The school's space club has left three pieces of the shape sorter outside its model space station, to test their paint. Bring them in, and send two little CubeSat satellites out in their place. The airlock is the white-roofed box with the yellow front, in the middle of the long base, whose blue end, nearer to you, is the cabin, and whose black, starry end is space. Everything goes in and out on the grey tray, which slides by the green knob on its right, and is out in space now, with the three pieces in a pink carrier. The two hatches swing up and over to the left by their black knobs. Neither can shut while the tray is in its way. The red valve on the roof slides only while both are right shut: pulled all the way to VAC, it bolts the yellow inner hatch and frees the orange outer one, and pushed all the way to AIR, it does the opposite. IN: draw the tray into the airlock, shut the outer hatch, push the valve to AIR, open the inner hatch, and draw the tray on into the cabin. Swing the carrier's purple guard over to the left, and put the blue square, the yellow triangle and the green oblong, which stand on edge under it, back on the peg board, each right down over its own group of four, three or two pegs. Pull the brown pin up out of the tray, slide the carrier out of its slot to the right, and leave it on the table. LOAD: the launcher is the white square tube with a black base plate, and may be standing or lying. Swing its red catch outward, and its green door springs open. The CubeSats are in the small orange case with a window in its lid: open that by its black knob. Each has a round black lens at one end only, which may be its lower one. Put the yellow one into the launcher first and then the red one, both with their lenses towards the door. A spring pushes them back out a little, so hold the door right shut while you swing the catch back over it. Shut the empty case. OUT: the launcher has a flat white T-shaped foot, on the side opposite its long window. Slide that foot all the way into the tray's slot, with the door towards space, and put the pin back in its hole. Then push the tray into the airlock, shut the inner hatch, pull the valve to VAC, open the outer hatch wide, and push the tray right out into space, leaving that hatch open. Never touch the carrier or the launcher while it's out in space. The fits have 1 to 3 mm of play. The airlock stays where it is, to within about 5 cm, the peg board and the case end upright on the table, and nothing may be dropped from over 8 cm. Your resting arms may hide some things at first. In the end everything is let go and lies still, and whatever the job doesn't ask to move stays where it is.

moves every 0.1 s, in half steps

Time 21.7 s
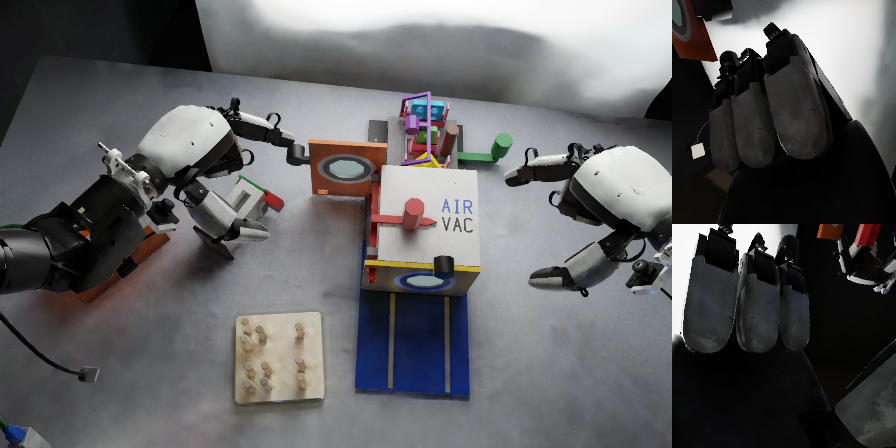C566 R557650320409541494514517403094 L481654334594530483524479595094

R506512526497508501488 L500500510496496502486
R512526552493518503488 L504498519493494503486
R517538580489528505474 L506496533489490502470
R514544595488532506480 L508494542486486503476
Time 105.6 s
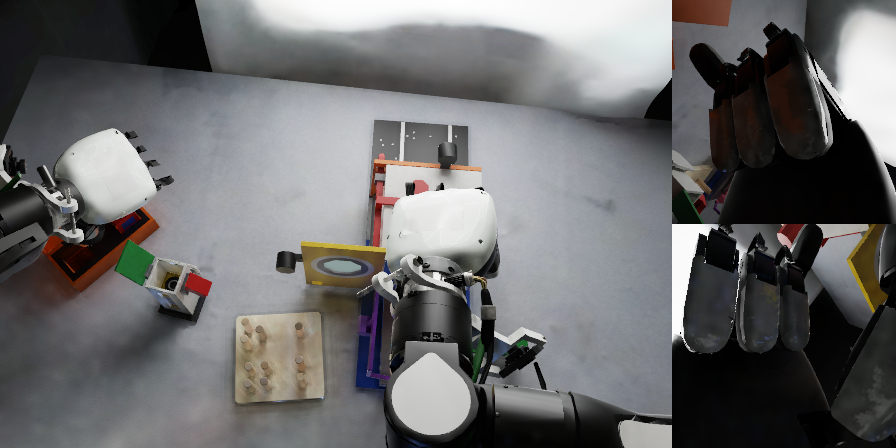C566 R528643301465591521475512404042 L431668334507600493571501571042

R604514409503504499500
R581512425
R563510441
R533504470
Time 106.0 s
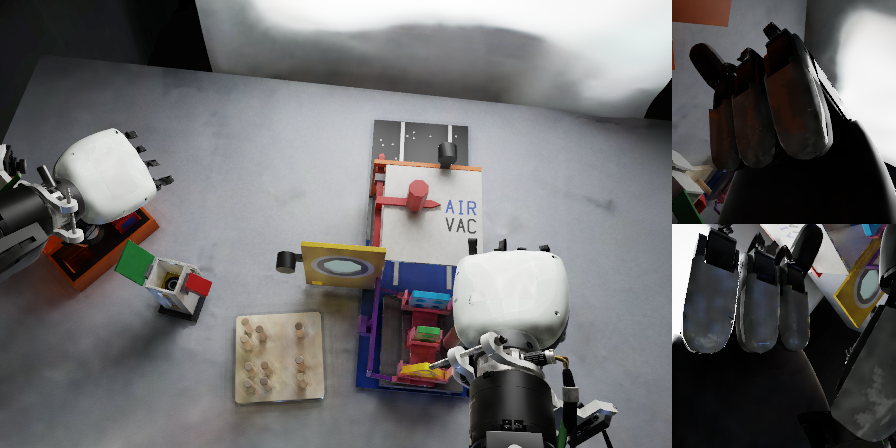C566 R540646289465591522474513404042 L431668334506600493571501571042

R517500485
R507498497
hold
hold
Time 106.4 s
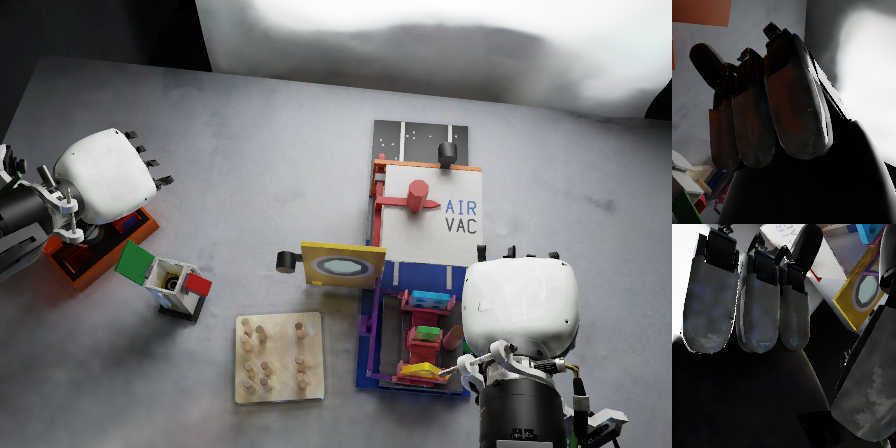C566 R542646288466591522473513404042 L431668334506600493571501571042

hold
L498516503
L495532507
L497536505
L499534502
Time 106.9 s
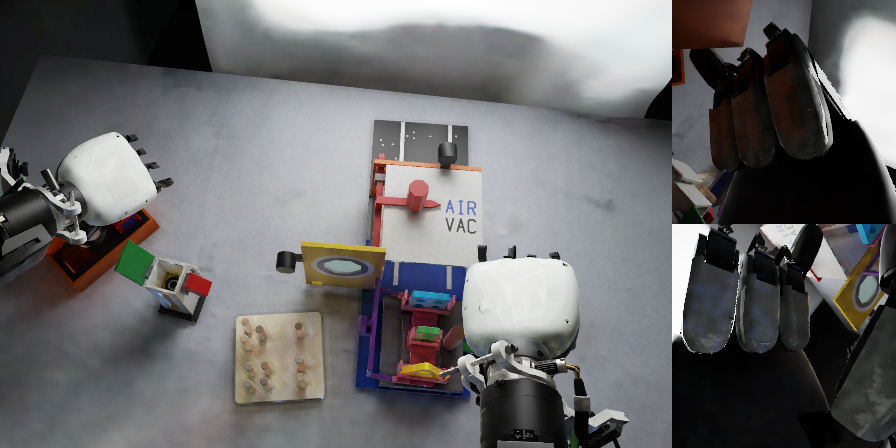C566 R542645288466591522473513404042 L430672335506600493570501571042

L501520498
L501510498
L501502498501500498460
L502500501501500498460
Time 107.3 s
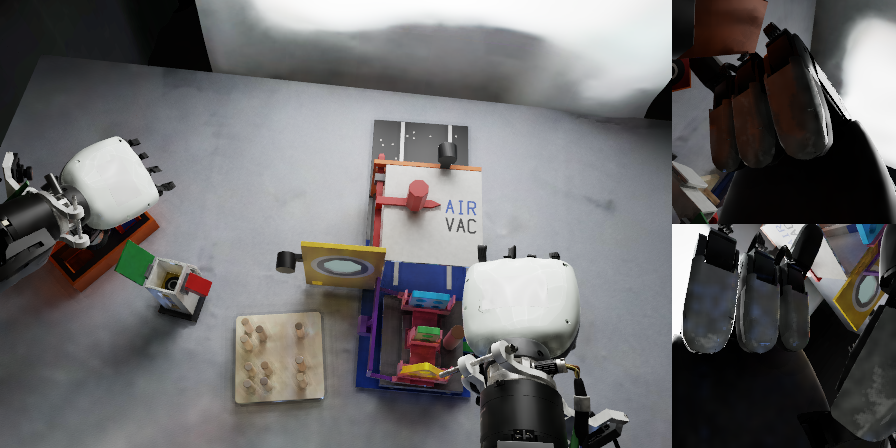C566 R542645288466591522473513404042 L430674335506600493570501571033

L500502500500500500468
L500502500500500500475
L500500500500500500475
L502500501500500500475
L503488499
L501478498
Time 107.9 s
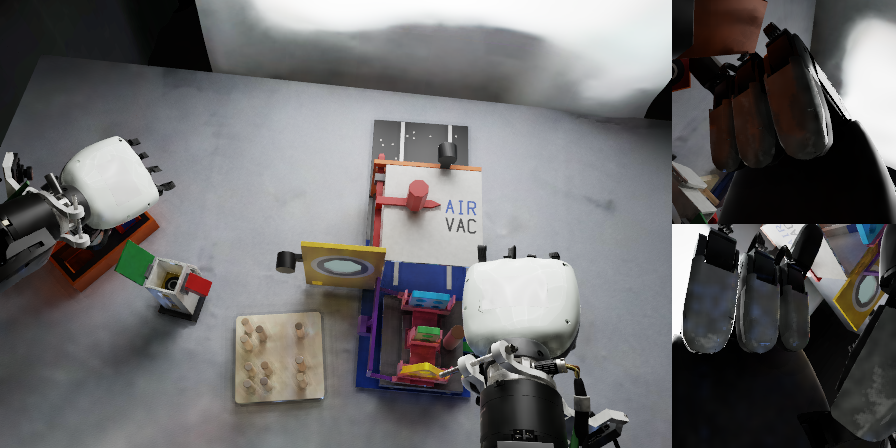C566 R542645288466591522473513404042 L430674335506600493570501571028

L501456498
L498438503
L498452503
L497474505
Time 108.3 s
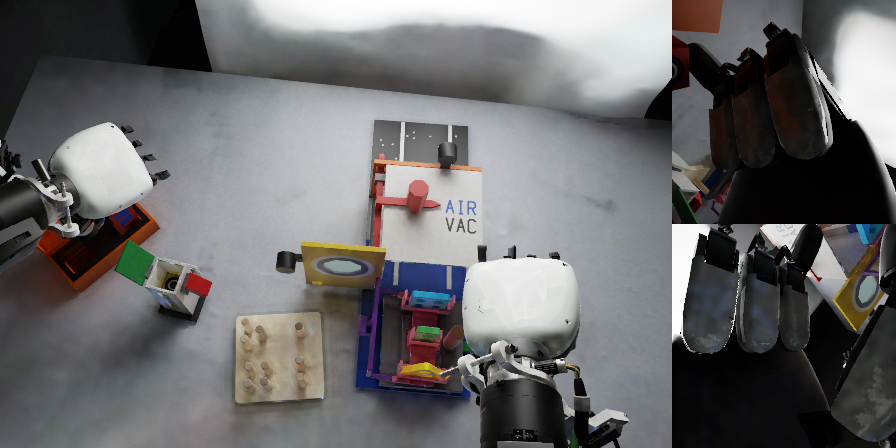C566 R542645288466591522473513404042 L430667335507600493571501571028

L496490502
L500496500
hold
hold
hold
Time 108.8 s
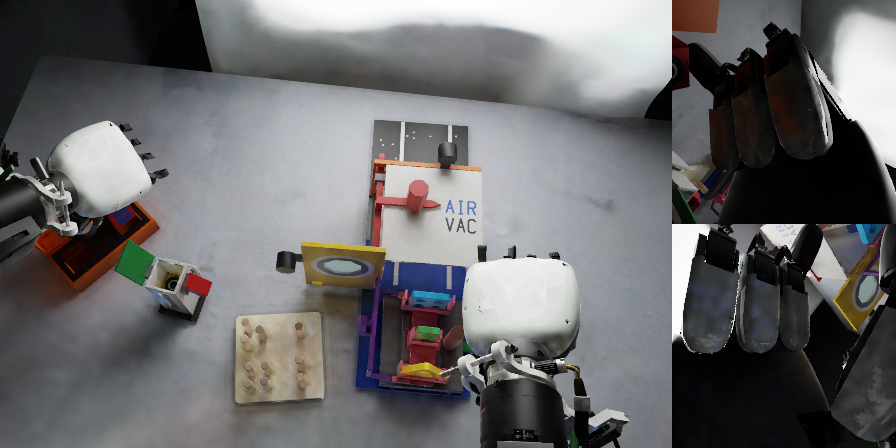C566 R542645288466591522473513404042 L430666335506600493570500571028

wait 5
L507460490509494494490
L514418480518488488490
L521394473524482483490
L519390469526478484490
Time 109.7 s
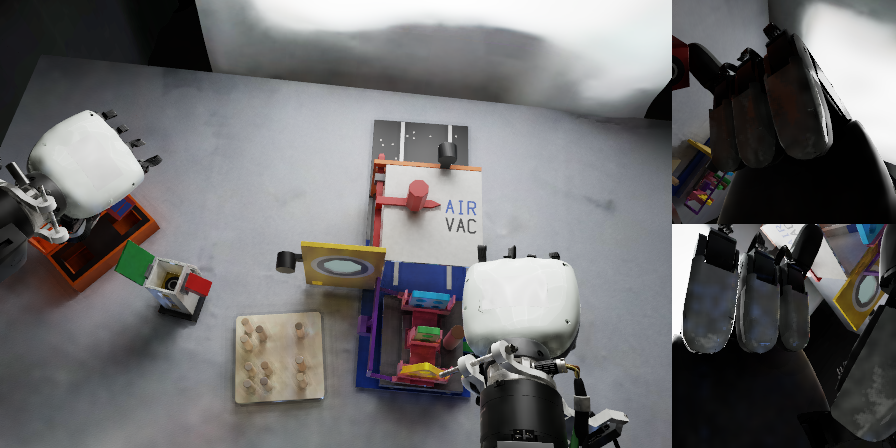C566 R542645288466591522473513404042 L433655332513599503565489575028

L527396458523468484490
L536402447520462485490
L545426446512462486490
L546448447502464490490
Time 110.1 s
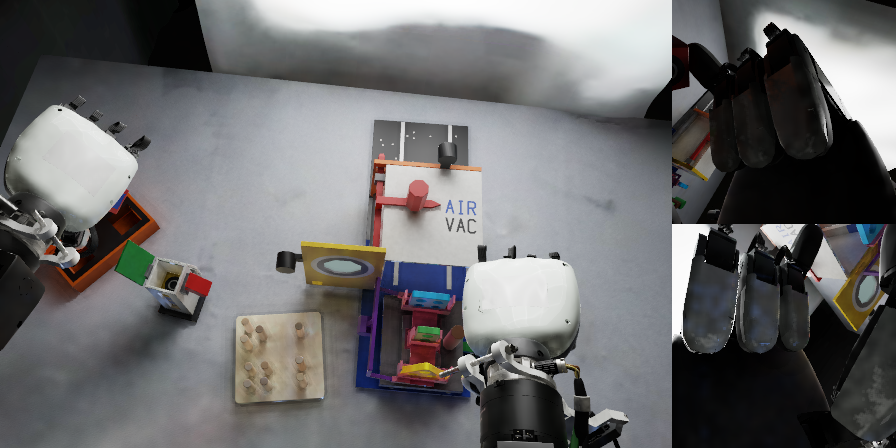C566 R542645288466591522473513404042 L438637324514596522543474587028

L549476451490472490490
L556492454485478490490
L555512455478484492490
L559528453472486495490
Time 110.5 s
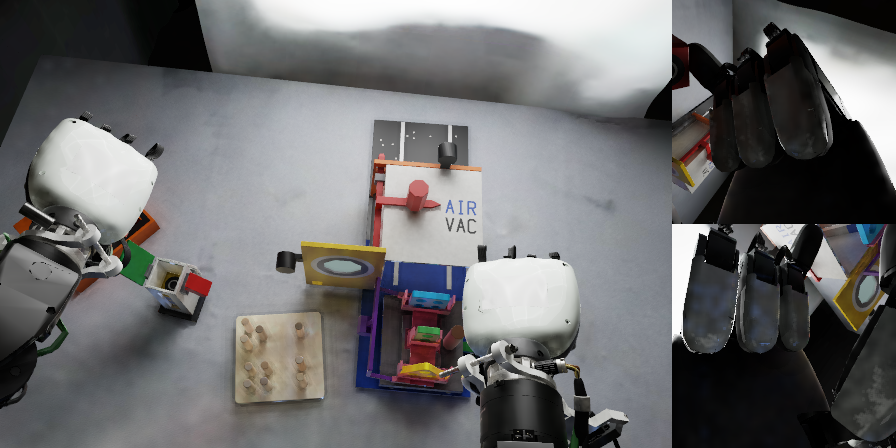C566 R542645288466591522473513404042 L443636315509599514528484595028

L557560457468494500490
L554582464470500501490
L536578476478504504490
L520560489488504504490
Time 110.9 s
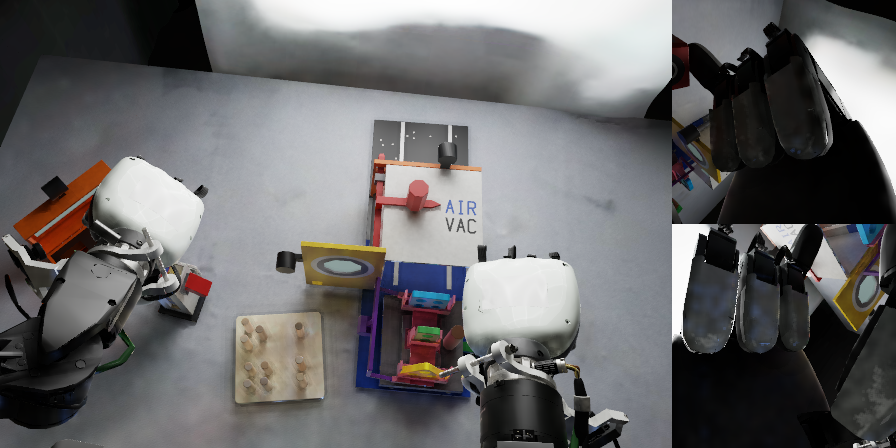C566 R542645288466591522473513404042 L451647309509600499526499597028

L509532497
L500514500
L499504502
hold
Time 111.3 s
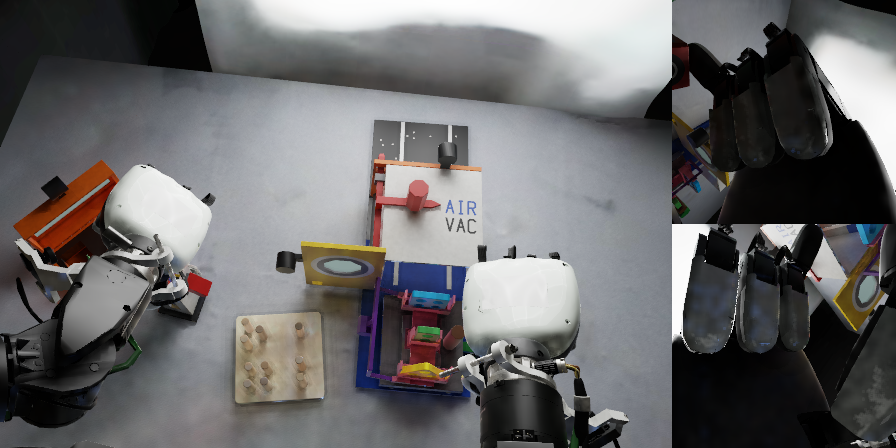C566 R542645288466591522473513404042 L451650309508600497527501596028

hold
L502508501500500500490
L502514501499500497490
L501516498
L497516501
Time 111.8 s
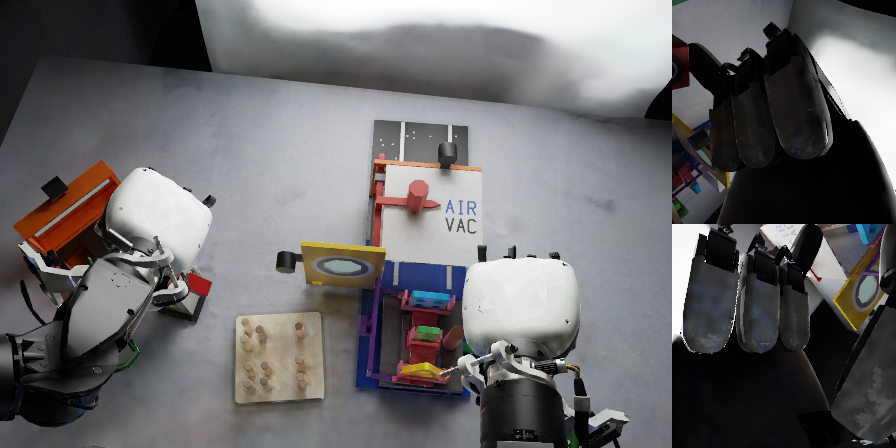C566 R542645288466591522473513404042 L452652309510599497527500596028

L497516501
L499512502
L500506500
hold
